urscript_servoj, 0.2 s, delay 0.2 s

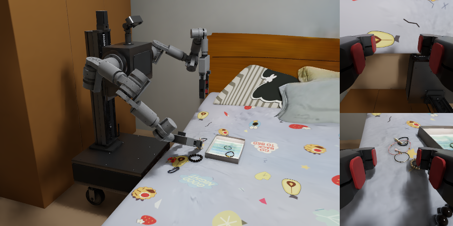R joints -15 66 -38 -63 23 -37 49, 514 -57 580, 14 88 -46, 99 -15 1, 106. L joints -149 -62 125 -113 -72 132 -66, 469 423 753, 4 -3 -100, -1 -100 3, 106. Torso joints 345. Base. Camera 972 -1690 1391, -32 88 -34, 94 35 0
servoj([-0.2620, 1.1490, -0.6691, -1.0996, 0.4057, -0.6478, 0.8489]) # right
rq_move(0) # right
servoj([-2.6041, -1.0734, 2.1828, -1.9686, -1.2632, 2.3000, -1.1450]) # left
rq_move(0) # left
set_torso([0.345])
set_base([0.000, 0.000, 0.0000])

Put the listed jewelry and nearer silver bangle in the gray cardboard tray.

servoj([-0.2939, 1.1579, -0.6590, -1.0688, 0.4060, -0.6582, 0.8252]) # right
set_base([0.000, 0.000, 0.0001])
